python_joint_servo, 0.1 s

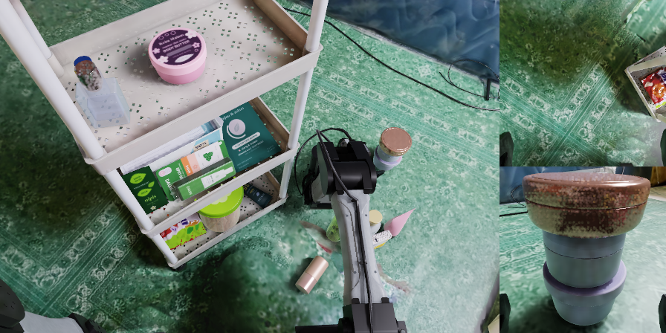R joints -1 175 87 78 70 8, 478 -397 58, 32 -95 -6, -95 -32 2, 97. L joints 41 90 110 -89 18 36, 269 395 489, 46 -1 -89, 2 -100 2, 98. Camera -35 -34 945, 49 -2 -87, -4 -100 0
right.servo_j([-0.024, 3.060, 1.527, 1.367, 1.218, 0.144])
right.gripper.move(0.097)
left.servo_j([0.715, 1.572, 1.916, -1.554, 0.313, 0.636])
left.gripper.move(0.098)

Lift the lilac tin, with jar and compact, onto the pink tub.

right.servo_j([-0.058, 3.090, 1.565, 1.374, 1.192, 0.116])
right.gripper.move(0.098)
